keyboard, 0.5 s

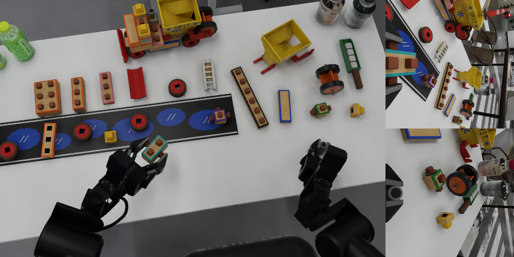R 343 1073 295, 32 50 80, 93 1 -38, 18. L -94 985 262, 56 42 71, 78 3 -63, 54. Camera 1113, 0 95 31, 100 0 0

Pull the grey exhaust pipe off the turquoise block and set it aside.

R> f4 x18 L> x41
